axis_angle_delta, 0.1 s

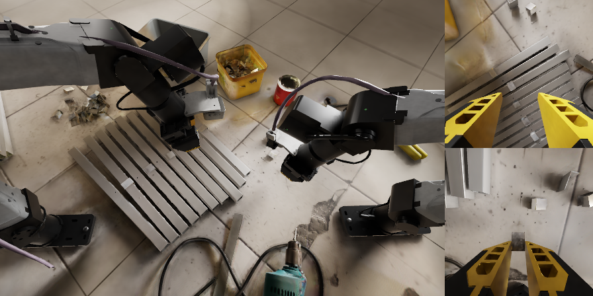R 125 -182 58, 13 16 -98, 76 -65 -1, 18. L 191 58 128, 4 -33 -94, -98 -18 2, 54. Camera -86 0 547, 49 -2 -87, -3 -100 1

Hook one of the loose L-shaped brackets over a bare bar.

right position: -3.2 0.2 -2.4; rotation: -0.16 0.05 0.99 14.4; gripper: 0.0
left position: -2.2 -2.2 -2.5; rotation: -0.16 0.01 -0.99 23.4; gripper: 5.1
